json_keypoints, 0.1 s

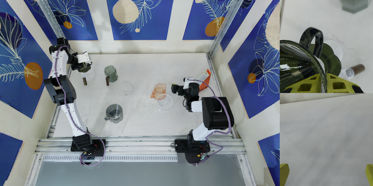R 386 -280 82, 89 14 -43, 8 -99 -14, 93. L 487 384 178, 41 -20 -89, -88 -32 -34, 5. Camera -207 -15 950, 52 2 -85, 0 -100 -2
{"right": {"points": [279.3, -296.9, 133.4, 381.7, -224.6, 89.9, 391.0, -336.0, 73.6]}, "left": {"points": [437.2, 407.7, 285.0, 475.4, 379.8, 174.1, 497.7, 387.8, 182.5]}}

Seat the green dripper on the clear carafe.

{"right": {"points": [279.3, -296.9, 133.6, 381.8, -224.6, 90.2, 391.1, -336.0, 73.9]}, "left": {"points": [434.8, 404.4, 293.8, 481.7, 381.0, 185.4, 498.9, 387.5, 193.2]}}
